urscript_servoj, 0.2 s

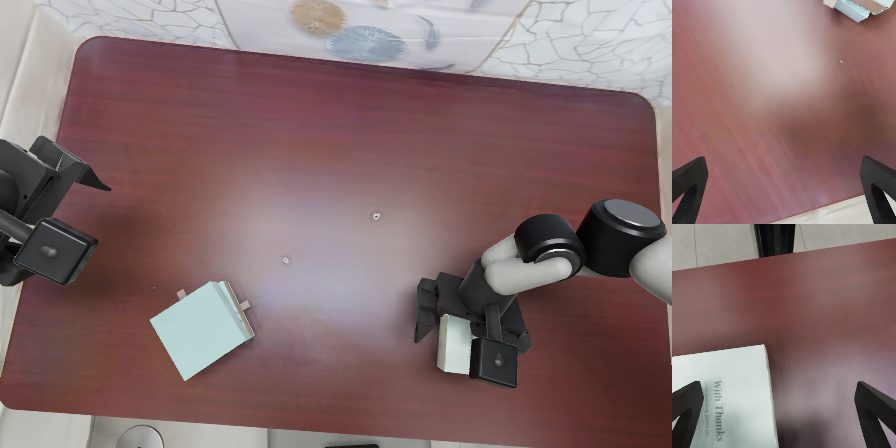R joints -46 39 -73 -76 -2 -49 -82, 265 -108 70, -65 22 -73, 32 95 0, 89. L joints -28 72 -27 -95 -12 -31 -75, 440 333 169, -1 -20 -98, -83 55 -11, 89. Camera 347 67 590, 17 -5 -98, -6 -100 4
servoj([-0.8057, 0.6752, -1.2815, -1.3296, -0.0349, -0.8634, -1.4269]) # right
rq_move(3) # right
servoj([-0.4897, 1.2593, -0.4631, -1.6618, -0.2158, -0.5368, -1.3058]) # left
rq_move(3) # left

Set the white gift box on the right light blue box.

servoj([-0.8080, 0.6803, -1.2811, -1.3217, -0.0495, -0.9046, -1.4372]) # right
rq_move(0) # right
servoj([-0.4973, 1.2378, -0.4508, -1.6448, -0.2342, -0.5388, -1.3106]) # left
rq_move(0) # left
